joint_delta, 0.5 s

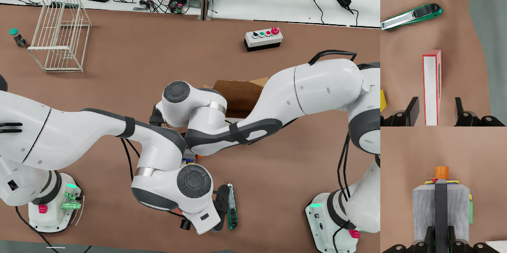R joints 39 24 35 -111 -17 129 -5, 187 55 152, 0 -1 -100, 100 -4 0, 22. L joints -48 2 -51 -127 1 128 2, -61 4 212, 0 1 -100, -98 18 0, 48. Camera -200 1 1110, 43 3 -90, 8 -100 1

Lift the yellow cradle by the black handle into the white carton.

R488479514512515470489478 L500500500500500500500501
